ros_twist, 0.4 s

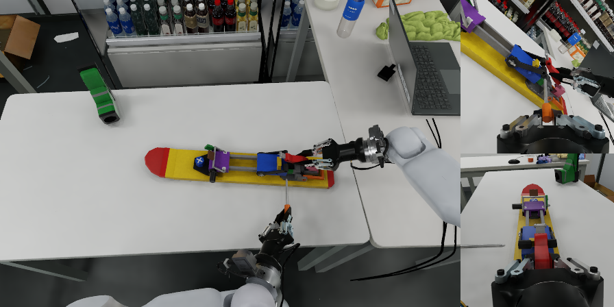R 574 -171 76, 10 87 -48, 99 -12 0, 22. L 421 -126 76, 83 -43 -36, -6 -70 71, 15. Camera 168 37 896, 47 -1 -88, -3 -100 0

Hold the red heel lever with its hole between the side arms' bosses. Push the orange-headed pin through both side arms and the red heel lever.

right_twist: {linear: {x: 0.007, y: 0.003, z: 0.033}, angular: {x: -0.26, y: 0.00, z: 0.02}}
right_gripper: {position: 0.007}
left_twist: {linear: {x: 0.000, y: 0.000, z: 0.000}, angular: {x: 0.00, y: 0.00, z: 0.00}}
left_gripper: {position: 0.000}
